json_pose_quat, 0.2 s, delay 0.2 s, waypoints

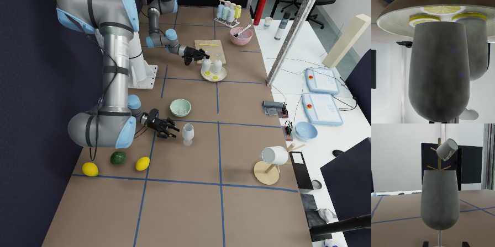R 335 -535 61, 93 -35 -12, -35 -94 0, 44. L 512 69 156, 94 -35 2, 35 94 -1, 11. Camera 418 -1122 1004, -3 57 -82, 100 6 1
{"right": {"position": [0.335, -0.535, 0.061], "rotation": [0.116, 0.737, -0.135, 0.652], "gripper": 0.044}, "left": {"position": [0.512, 0.069, 0.156], "rotation": [0.703, 0.119, 0.689, -0.132], "gripper": 0.011}}

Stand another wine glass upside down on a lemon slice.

{"right": {"position": [0.335, -0.534, 0.061], "rotation": [0.116, 0.737, -0.134, 0.653]}, "left": {"position": [0.515, 0.069, 0.154], "rotation": [0.701, 0.124, 0.689, -0.138], "gripper": 0.000}}
